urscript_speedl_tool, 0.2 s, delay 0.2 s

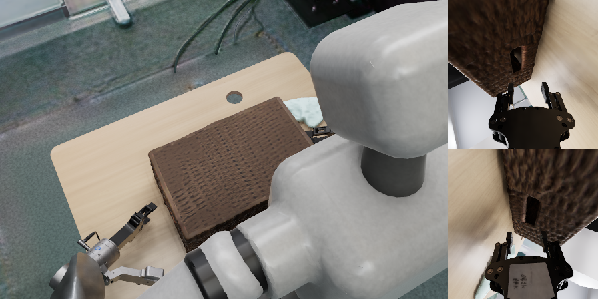R 223 1041 694, -91 40 7, -41 -89 -21, 48. L -205 1045 475, 46 41 78, -41 88 -22, 48. Camera 1100, -1 84 54, 100 2 0

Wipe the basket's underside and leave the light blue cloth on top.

speedl(in_tool([0.007, -0.005, 0.007, 0.00, 0.01, 0.01]), a=5) # right
rq_move(75) # right
speedl(in_tool([0.003, 0.005, 0.008, 0.00, 0.01, -0.01]), a=5) # left
rq_move(75) # left
